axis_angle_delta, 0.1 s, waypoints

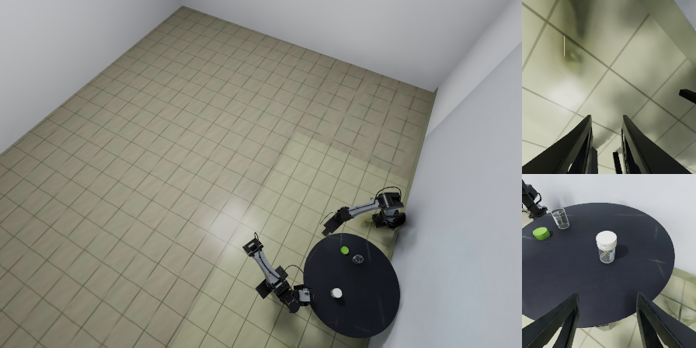R 195 -199 528, 54 70 -46, 79 -61 1, 60. L 211 573 237, 16 0 -99, 85 -51 14, 32. Camera 40 -434 2056, -36 30 -88, 65 76 0

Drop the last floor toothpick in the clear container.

right position: 0.0 0.0 0.0; rotation: 0.25 0.97 0.06 0.3; gripper: 6.0
left position: -2.0 2.5 -4.1; rotation: 0.40 0.75 -0.52 3.2; gripper: 3.3
